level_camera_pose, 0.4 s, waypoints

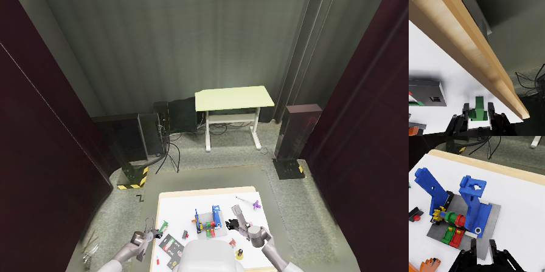R 113 1219 435, -48 70 53, 84 19 51, 20. L -358 1364 424, 21 86 46, -91 0 42, 30. Camera 1386, -2 71 71, 100 3 0
R528805359452570553584519551020 L410841356521586546409500542030

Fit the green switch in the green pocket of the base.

L410842356521587545410500543000
